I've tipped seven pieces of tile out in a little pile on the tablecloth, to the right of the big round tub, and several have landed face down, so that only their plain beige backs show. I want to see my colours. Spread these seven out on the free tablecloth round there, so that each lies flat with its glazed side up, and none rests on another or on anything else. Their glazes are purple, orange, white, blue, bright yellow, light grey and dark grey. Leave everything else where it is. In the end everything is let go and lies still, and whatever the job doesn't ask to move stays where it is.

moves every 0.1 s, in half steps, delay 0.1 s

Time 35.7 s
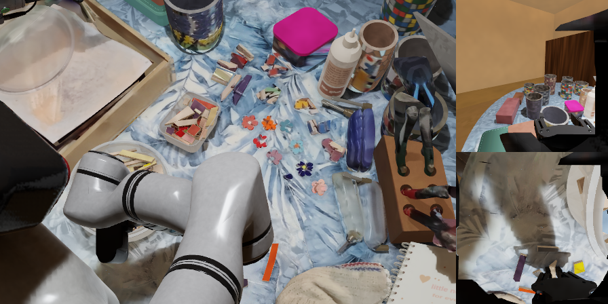C566 R497740317547588504492499600015e500642295 L450680414582527551553499415062e377672321

R501502498500500500495
R501502498500500500495
R501492498498500499506
R499482497
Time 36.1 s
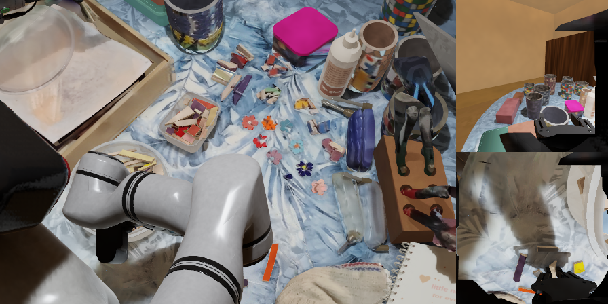C566 R497740317547588504492500600015e501641295 L450680414582527551553499415062e377672321

R500466500
R504458501
R505472504
R506490502
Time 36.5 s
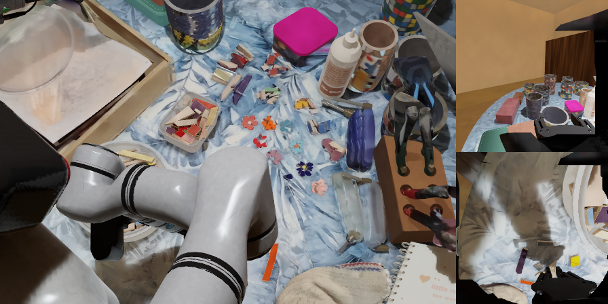C566 R497734317547588504492500600015e502639296 L450680414582527551553499415062e377672321

hold
hold
R502492505509506505509
R505486510517510511500
R511486521531516520500
